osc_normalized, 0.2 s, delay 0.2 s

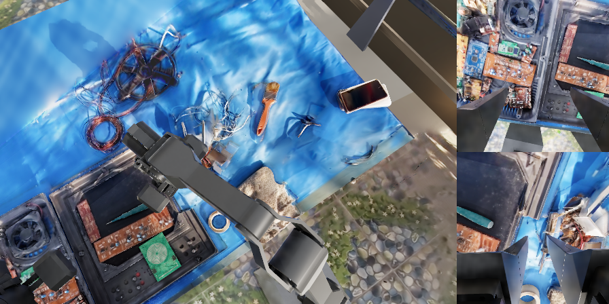R 410 -56 70, 20 6 -98, 46 -89 4, 25. L 296 262 155, 23 2 -97, 27 -96 4, 86. Camera 181 -87 777, 30 -15 -94, -45 -89 0

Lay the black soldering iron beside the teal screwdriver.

[-0.016, -0.037, -0.002, 0.017, -0.007, -0.096, 0.42, 0.000, 0.000, 0.000, 0.000, 0.000, 0.000, -0.99]
